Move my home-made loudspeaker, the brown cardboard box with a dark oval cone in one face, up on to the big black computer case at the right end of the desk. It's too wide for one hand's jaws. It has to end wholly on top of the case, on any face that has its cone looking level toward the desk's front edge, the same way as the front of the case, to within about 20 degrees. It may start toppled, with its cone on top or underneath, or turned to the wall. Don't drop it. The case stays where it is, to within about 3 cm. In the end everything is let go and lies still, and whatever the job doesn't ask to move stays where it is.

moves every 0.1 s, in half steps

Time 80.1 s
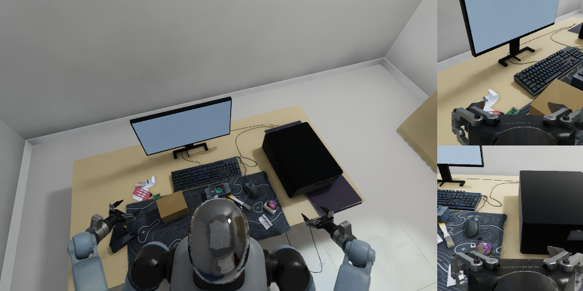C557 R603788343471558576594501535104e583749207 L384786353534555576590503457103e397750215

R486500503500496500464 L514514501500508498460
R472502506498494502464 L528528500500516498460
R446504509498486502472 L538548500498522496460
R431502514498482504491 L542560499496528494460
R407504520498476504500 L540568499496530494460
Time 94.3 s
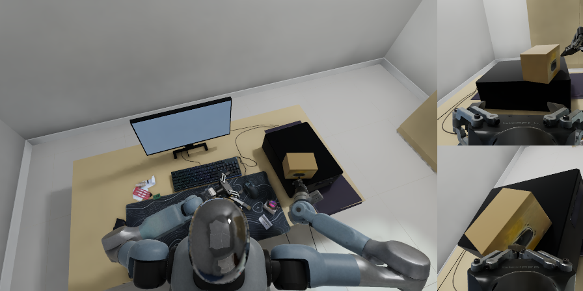C557 R597781386526553581561555444000e631702267 L523780382577526558556518419102e384763296

R417476515498522462500e453764549
R417472517500520472500e436732558
R415488525503514486500e426688559
R420506535
R469528546
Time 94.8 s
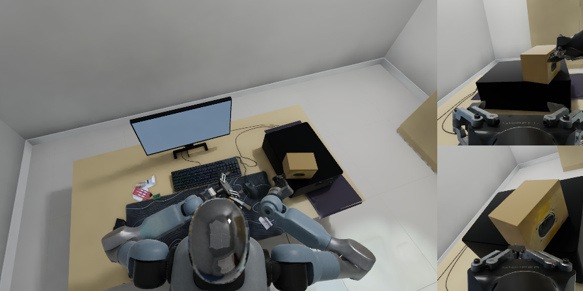C557 R578781393541548577564546438000e619744277 L523780382577526559556518419102e384763296

R501534556
R535530546e486522499
R548522531e499506484
R547512509498496500500
R540504498498490498500
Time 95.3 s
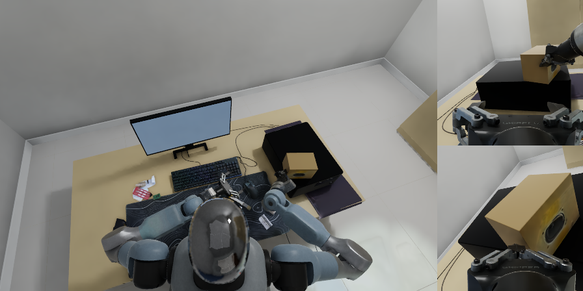C557 R584786401539549578565546439000e617746277 L523780382577526559556518419102e384763296

R534498492500488498500
R529498488500486498500
R531498488500486498500
R531500488500486500500
R531500490500486500500
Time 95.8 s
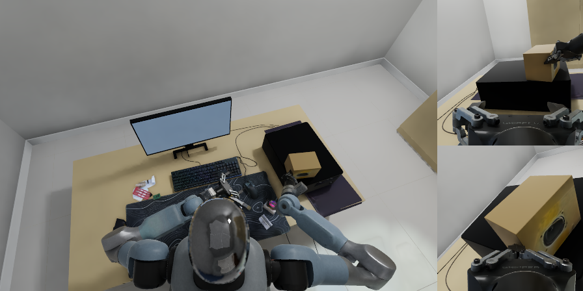C557 R590786399527549583573546450000e627728268 L523780382577526559556518419102e384763296

R535500490500486498500
R535500490500486498500
R535500490500486498500
R533502490500488498500
R532502492500490496500
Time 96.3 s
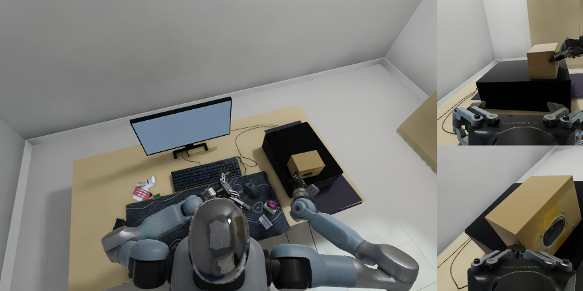C557 R596786396515548586580546461000e631709265 L523780382577526559556518419102e384763296

R505500486500494498540
R479498479500500498540
R463490454498500500540
R464480434498500502540
R477466415498498500540
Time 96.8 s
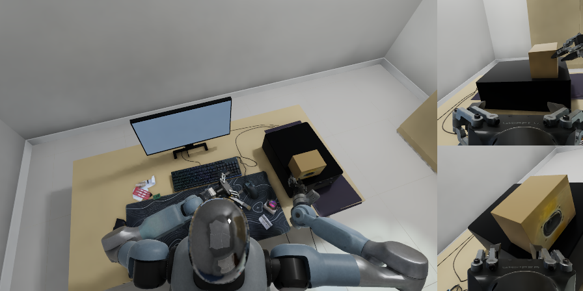C557 R593783388516548587580545461050e632699265 L523780382577526559556518419102e384763296

R480464403498498500540
R489470415498498498537
R490482429498498500524e483430487
R496490462498498500512
R497492490 Le497494508
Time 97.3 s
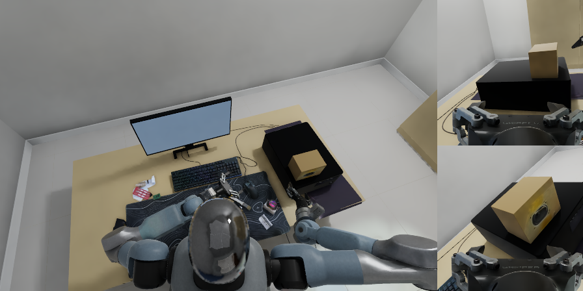C557 R591776370514549586581545461102e629675267 L523780382577526559556518419102e384763296

R500494502 Le497494508
hold
hold
hold
hold
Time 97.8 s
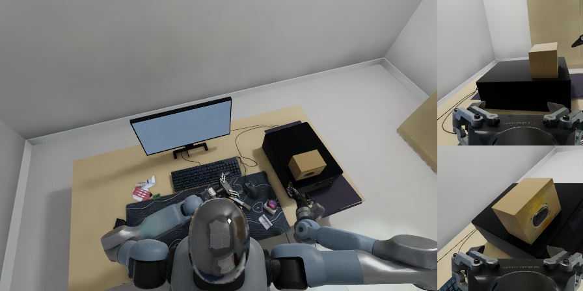C557 R591776370514549586581545461102e628674267 L523780382577526559556518419102e384762296

hold
hold
hold
hold
hold
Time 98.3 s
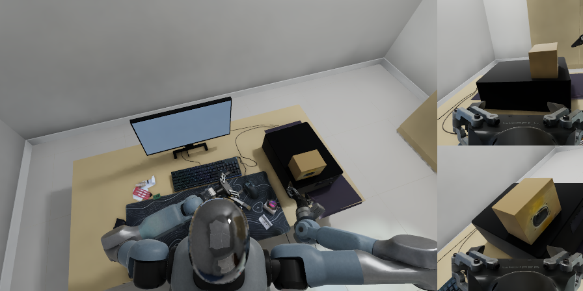C557 R591776370514549586581545461102e628674267 L523780382577526559556518419102e384762297

hold
hold
hold
hold
hold
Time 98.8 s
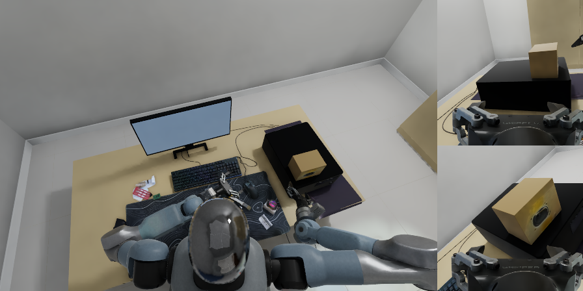C557 R591776370514549586581545461102e628674267 L523780382577526559556518419102e384762297

done
